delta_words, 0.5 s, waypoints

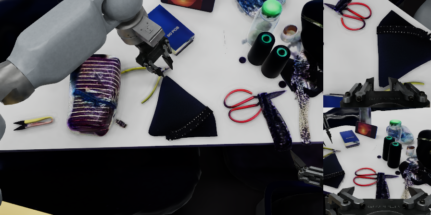R 335 798 202, -26 57 78, 95 -1 32, 102. L 15 889 421, 36 92 -11, -66 17 -73, 30. Camera 969, 0 94 34, 100 0 0

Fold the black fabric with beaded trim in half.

L right 13 down 61 away 3 tipaway 0 close 2
